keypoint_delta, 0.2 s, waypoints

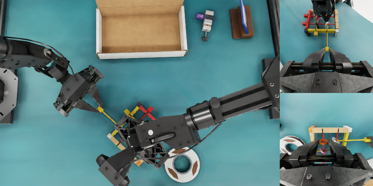R -3 728 11, -7 100 -7, -73 0 69, 31. L -124 727 114, 57 66 -49, -65 1 -76, 11. Camera 766, 0 98 21, 100 0 0

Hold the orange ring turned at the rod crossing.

R501494499477501521522501479 L500500499508499509493499493
